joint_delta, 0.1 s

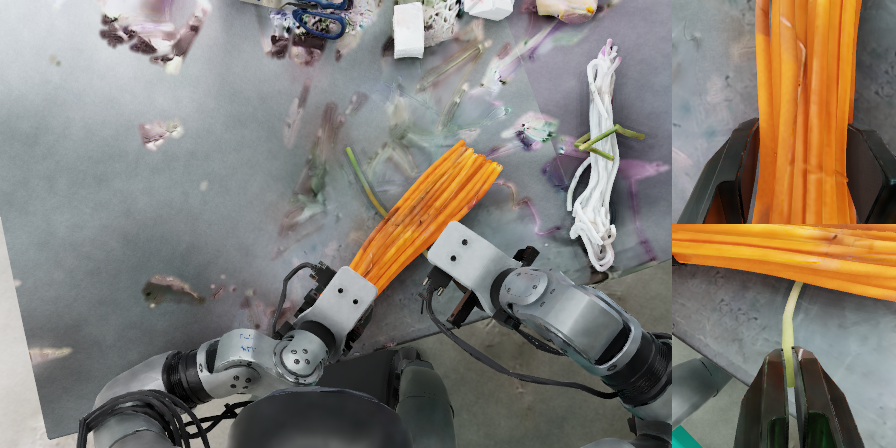R joints -45 -68 20 -37 73 83 10, 219 -138 85, 21 31 -92, 82 -58 -1, 3. L joints -31 32 -51 -36 -76 52 63, 198 -13 22, 55 -39 -74, -58 -82 0, 42. Camera 148 3 853, 16 1 -99, 4 -100 0

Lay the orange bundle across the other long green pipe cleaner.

R404592513584627583347497 L500500500500500500500458
